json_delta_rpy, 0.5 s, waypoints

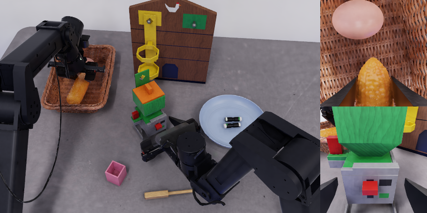R 363 31 65, 80 56 -20, 57 -82 -1, 84. L 545 287 42, 30 -2 -95, -7 -100 0, 41. Camera -131 -16 743, 64 5 -77, 9 -100 0

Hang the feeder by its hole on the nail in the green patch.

{"right": {"position": {"x": 27.7, "y": 20.6, "z": -10.1}, "rotation": {"roll": -0.4, "pitch": 0.6, "yaw": 0.8}}, "left": {"position": {"x": -10.5, "y": 0.5, "z": 65.9}, "rotation": {"roll": 0.0, "pitch": -0.2, "yaw": 0.0}, "grip": 0.00}}
